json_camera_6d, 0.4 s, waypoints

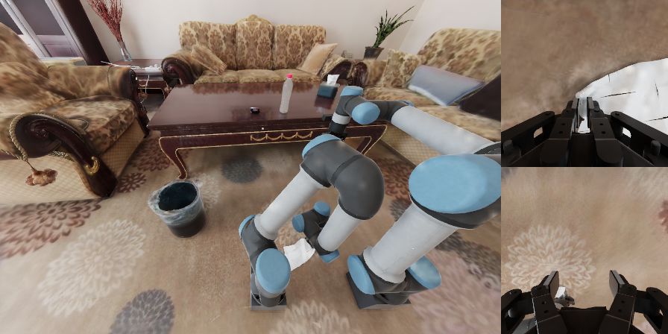R 426 -106 865, -2 74 67, 98 -11 15, 60. L 365 449 916, 5 87 50, -96 18 -22, 9. Camera 970, 2 -74 -67
{"right": {"position": [0.426, -0.106, 0.865], "rotation": [-0.181, -0.660, 0.729, 0.983, -0.107, 0.147], "gripper": 0.060}, "left": {"position": [0.365, 0.449, 0.916], "rotation": [0.276, 0.465, -0.841, -0.960, 0.180, -0.216], "gripper": 0.009}}

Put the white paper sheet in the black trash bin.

{"right": {"position": [0.426, -0.106, 0.865], "rotation": [-0.181, -0.660, 0.729, 0.983, -0.107, 0.147], "gripper": 0.060}, "left": {"position": [0.359, 0.418, 0.887], "rotation": [0.277, 0.466, -0.840, -0.960, 0.177, -0.218], "gripper": 0.000}}
